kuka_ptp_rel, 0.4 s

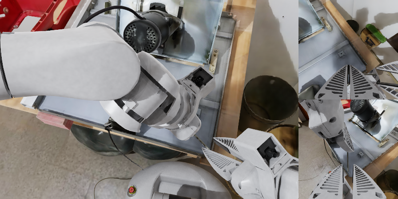R joints -3 -78 -40 -150 150 -59 -52, 378 -49 284, 44 47 -77, 75 -67 1, 28. L joints -71 33 128 -117 -156 44 30, 445 8 261, 26 -23 -94, -65 -76 1, 3. Camera 230 29 827, 42 15 -90, 17 -98 -9

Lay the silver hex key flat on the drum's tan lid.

R: PTP_REL {A1 -0.02, A2 0.55, A3 -0.43, A4 0.10, A5 -0.12, A6 0.16, A7 -0.49}
R: GRIP(29.8)
L: PTP_REL {A1 0.00, A2 -0.01, A3 -0.02, A4 0.03, A5 0.09, A6 0.04, A7 0.00}
L: GRIP(0.0)
